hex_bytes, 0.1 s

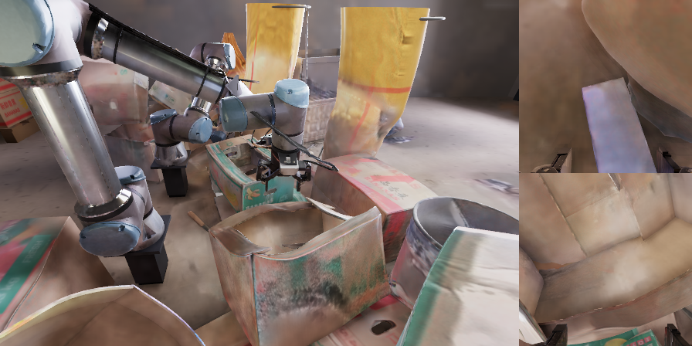R 67 442 619, -1 98 20, -100 -1 0, 88. L -188 795 1480, 0 96 27, 100 0 0, 78. Camera 803, 0 53 85, 100 0 0

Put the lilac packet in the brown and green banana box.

8008008008008008000027FC7EB8017FE7F38171BF
